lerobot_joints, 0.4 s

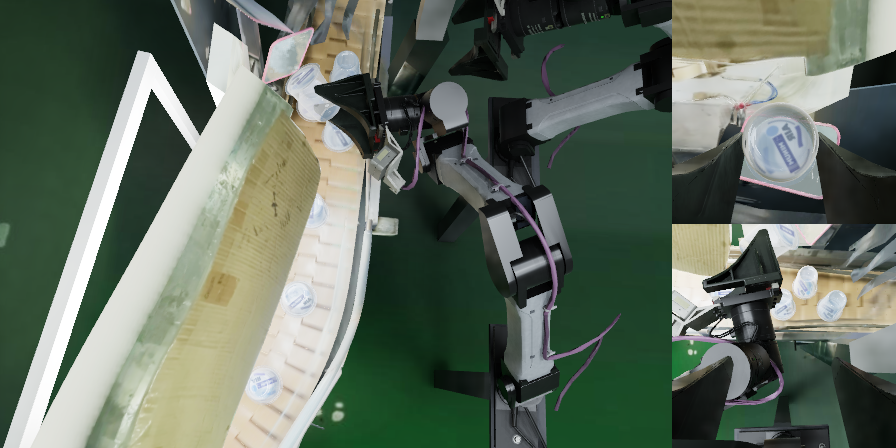R joints 1 51 94 -76 3 2, 178 -230 371, 84 -4 -54, -5 -100 0, 75. L joints -66 127 82 63 -77 -67, 364 -200 224, 98 20 7, -5 -12 99, 52. Camera 320 206 1098, 1 -23 -97, -100 -5 0
{"right_j1.pos": 1.0, "right_j2.pos": 50.9, "right_j3.pos": 94.1, "right_j4.pos": -75.6, "right_j5.pos": 3.2, "right_j6.pos": 1.9, "right_grip.pos": 87, "left_j1.pos": -65.9, "left_j2.pos": 127.5, "left_j3.pos": 82.2, "left_j4.pos": 62.9, "left_j5.pos": -76.8, "left_j6.pos": -66.6, "left_grip.pos": 60}

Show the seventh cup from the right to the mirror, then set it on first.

{"right_j1.pos": 0.9, "right_j2.pos": 50.9, "right_j3.pos": 94.1, "right_j4.pos": -75.6, "right_j5.pos": 3.2, "right_j6.pos": 1.9, "right_grip.pos": 88, "left_j1.pos": -66.1, "left_j2.pos": 124.7, "left_j3.pos": 75.2, "left_j4.pos": 66.7, "left_j5.pos": -73.3, "left_j6.pos": -60.8, "left_grip.pos": 35}
